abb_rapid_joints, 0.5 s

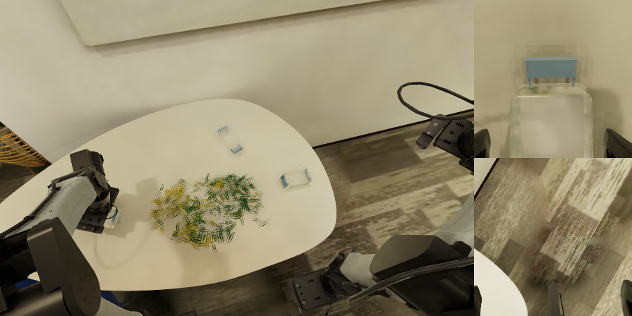R joints -57 78 98 -84 0 0, 151 -466 294, 23 -37 -90, -84 -54 0, 98. L joints 10 102 64 -40 -22 -57, 340 349 44, 14 40 -91, 93 -36 -2, 79. Camera 12 27 701, 52 -14 -84, -27 -96 0
T_ROB_R: MoveAbsJ [-57.3,78.0,98.1,-84.2,0.0,0.0], vmax, fine, tool0;
T_ROB_R: g_MoveTo 98.0;
T_ROB_L: MoveAbsJ [9.6,102.0,64.2,-39.8,-21.9,-56.9], vmax, fine, tool0;
T_ROB_L: g_MoveTo 79.3;

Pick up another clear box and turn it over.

T_ROB_R: g_MoveTo 98.2;
T_ROB_L: MoveAbsJ [9.6,101.9,63.5,-39.1,-21.3,-56.6], vmax, fine, tool0;
T_ROB_L: g_MoveTo 78.1;
